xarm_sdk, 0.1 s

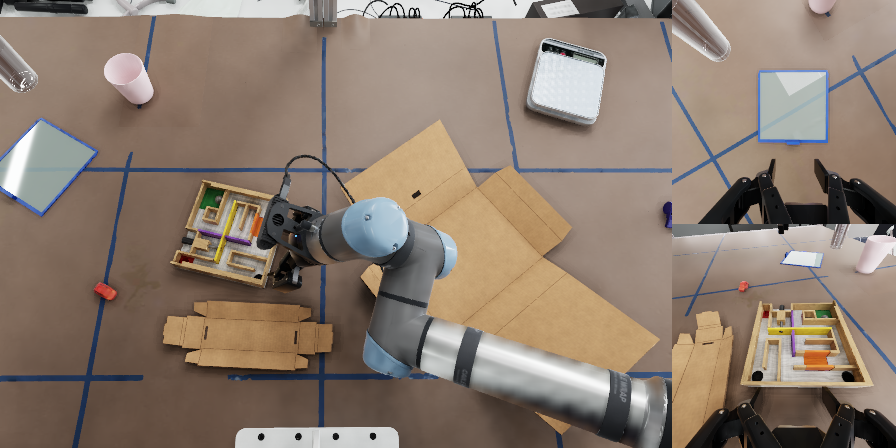R 420 78 10, 13 53 -84, 97 -23 0, 88. L 535 617 86, 1 0 -100, -52 -86 0, 61. Camera 189 -20 792, 35 -1 -94, -1 -100 1
right.set_servo_cartesian([420.3, 78.2, 9.9, -180.0, -32.7, 76.4])
right.set_gripper_position(850)
left.set_servo_cartesian([535.5, 617.0, 86.2, -179.9, -0.3, -31.2])
left.set_gripper_position(590)

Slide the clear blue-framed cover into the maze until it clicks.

right.set_servo_cartesian([420.4, 78.3, 10.1, -180.0, -32.7, 76.4])
left.set_servo_cartesian([543.9, 608.7, 45.5, -180.0, -0.3, -31.7])
left.set_gripper_position(479)
